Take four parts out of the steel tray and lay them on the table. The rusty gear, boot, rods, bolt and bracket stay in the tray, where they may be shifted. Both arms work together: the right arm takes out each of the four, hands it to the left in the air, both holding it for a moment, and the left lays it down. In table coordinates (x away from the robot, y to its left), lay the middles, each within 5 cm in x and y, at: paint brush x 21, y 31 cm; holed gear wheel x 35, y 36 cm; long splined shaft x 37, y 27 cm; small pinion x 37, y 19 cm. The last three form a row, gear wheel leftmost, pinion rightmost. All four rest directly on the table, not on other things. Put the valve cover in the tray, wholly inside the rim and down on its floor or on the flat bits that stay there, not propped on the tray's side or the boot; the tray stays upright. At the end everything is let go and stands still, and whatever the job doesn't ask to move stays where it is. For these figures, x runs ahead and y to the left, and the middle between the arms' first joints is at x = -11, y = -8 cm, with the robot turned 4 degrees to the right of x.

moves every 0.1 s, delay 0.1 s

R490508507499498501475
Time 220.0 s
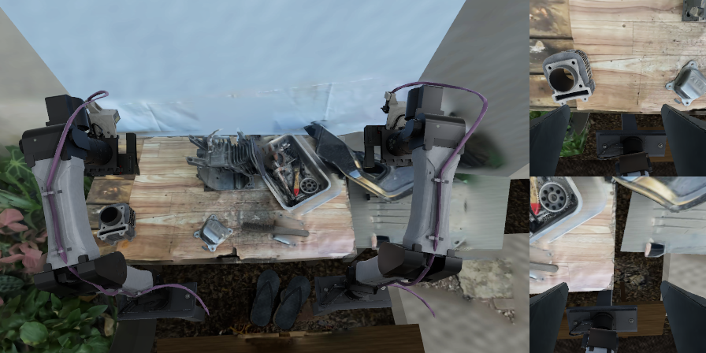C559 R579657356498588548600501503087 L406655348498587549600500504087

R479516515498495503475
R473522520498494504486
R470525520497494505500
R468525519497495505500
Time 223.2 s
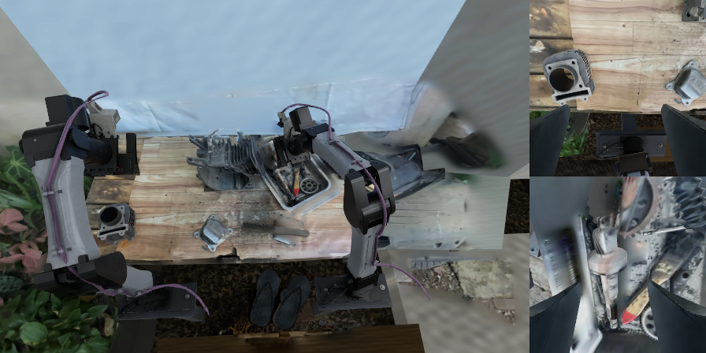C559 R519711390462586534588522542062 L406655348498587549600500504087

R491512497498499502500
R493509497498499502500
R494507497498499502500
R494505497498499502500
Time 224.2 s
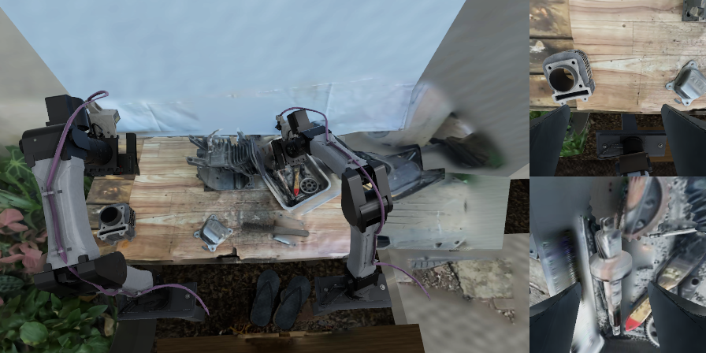C559 R517714389461586532587524543062 L406655348498587549600500504087

hold
hold
hold
R497506502500500501500
R494513503500499502500
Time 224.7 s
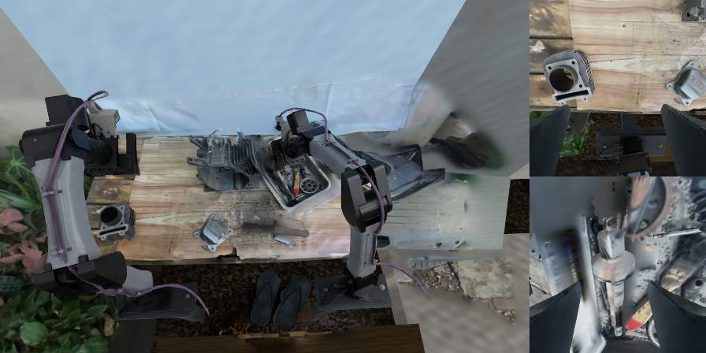C559 R516714390460586532587525543062 L406655348498587549600500504087

R493519501
R494522498
R495518498
R496514499
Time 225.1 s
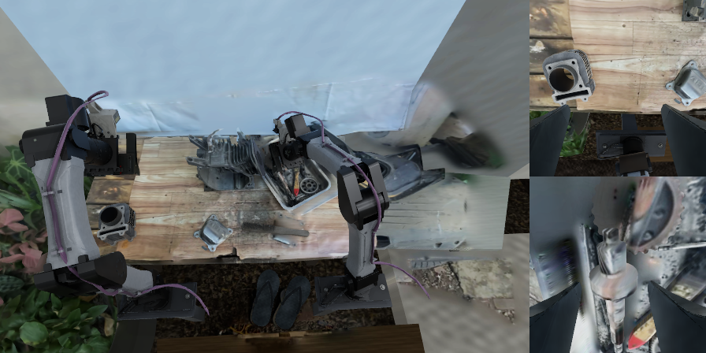C559 R514720390458585531586526544062 L406655348498587549600500504087

R497510499
R498509499
R499506499
R499504500
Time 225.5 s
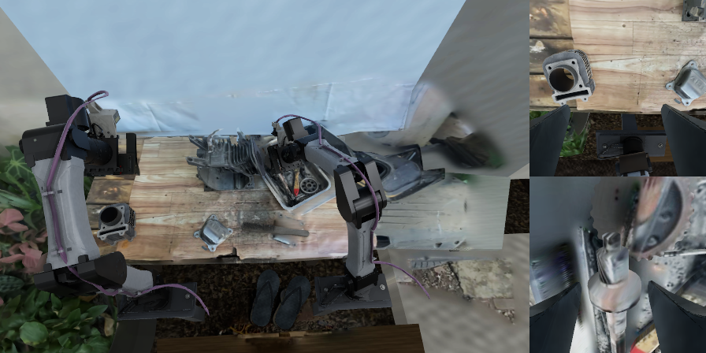C559 R513723390458585531586526544062 L406655348498587549600500504087

R500502500
hold
R500501500500500500470 L515504499502499495471
R500501500500500499470 L530508498504499489471
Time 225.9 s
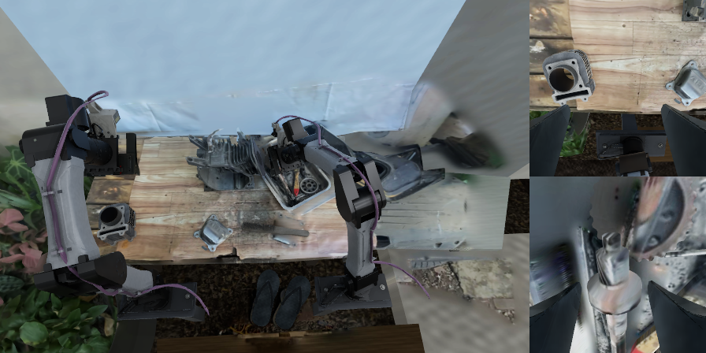C559 R513723390458585531586527544049 L406656348498588548600500504075

R500501500500500499483 L528504497505499489484
R500501500500500500486 L534499494507498486500
R500501500500500500485 L540499494509497484500
R500501500500500499486 L534499494506498486500
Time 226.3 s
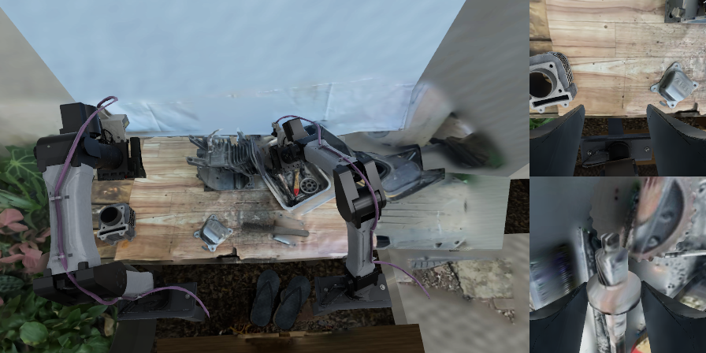C559 R513723390458585531586526544048 L415660348506585552599490504059

L536499492505498484500
L540501494506498482500
R503486504 L547503491507498479500
R506472508 L548502489506498478500
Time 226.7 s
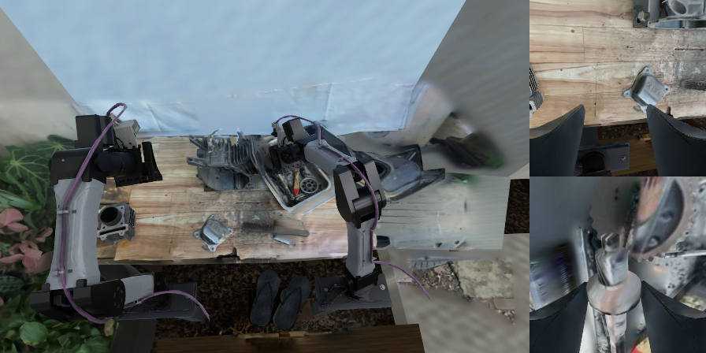C559 R513723389458586530586527543048 L426664348517580557597476504059

R505471511 L534498491504498482500
R503457519506500503490 L534498491503498482500
R502442523508500505490 L537500492504498481500
R501444523509500505490 L531498491503499484500
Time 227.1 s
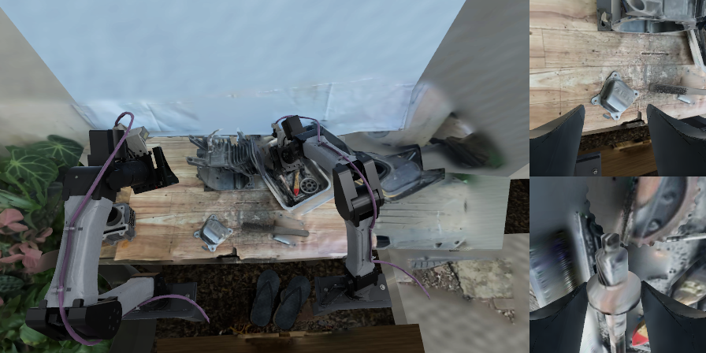C559 R515720387462590523587526541048 L437666346529573562592461503059

R496441515510500509490 L528497489502499485500
R492440501508500512490 L527497492503499485500
R490435492506500515490 L529498490502500484500
R485424488509500518490 L529498489502500484500
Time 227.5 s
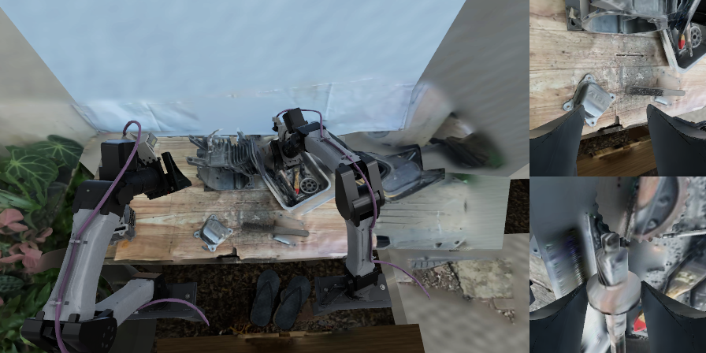C559 R514715387459589522587529540048 L444668345537567564587450502059

R488429491510500516490 L521496491501500487500
R487430485508500517490 L521496490501500487500
R487435481506500517490 L523496492502500486500
R485434474505500518490 L527498489502500485500
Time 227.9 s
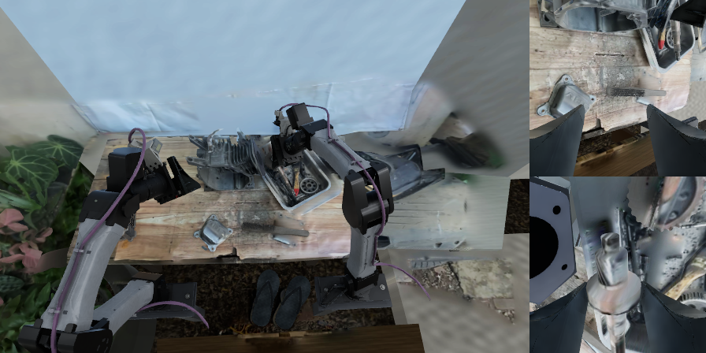C559 R511703384451583525584537540048 L451669344544561566581441501059

R483429471506500520490 L527498488501500484500
R480426469507500521490 L526498488500500484500
R478426469507499522490 L525498488500500484500
R478429468506499522490 L525498487500500484500
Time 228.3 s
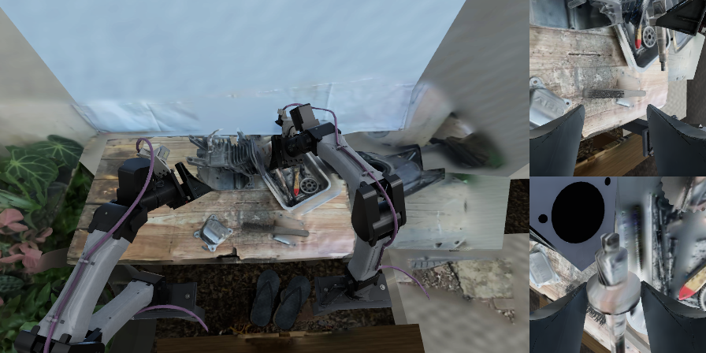C559 R508692376441576526579547539048 L459671341553552567572430498059

R479432467505499521490 L523498487500499484500
R475436466503498521490 L522497488500499485500
R471439465503498521490 L521497489499499485500
R470441465503497521490 L519498491499498485500
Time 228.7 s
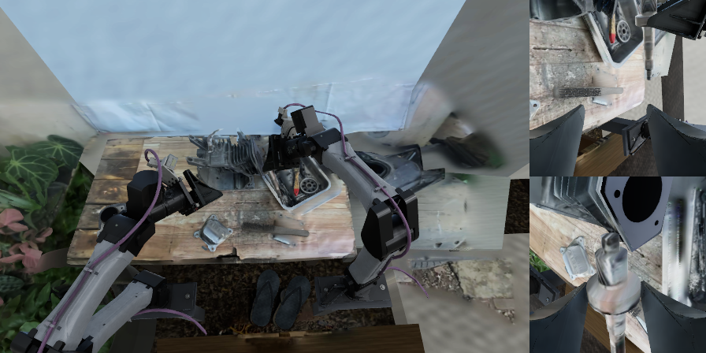C559 R501682367431567527572558539048 L467672338561542567561421494059

R468448464501497521490 L520497493500498486500
R466452466500496520490 L520496494500498487500
R467457467498496518490 L519494496500498488500
R477461473499497515490 L512495498499497491500
